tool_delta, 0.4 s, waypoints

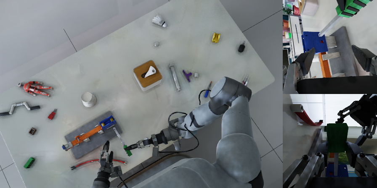R -67 1277 57, -96 4 -29, -3 -100 -4, 32. L -146 1257 63, 9 56 83, 16 81 -56, 71. Camera 1365, 0 97 24, 100 0 0

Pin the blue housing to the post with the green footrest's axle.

R496491510497498502468 L500500500500500500499
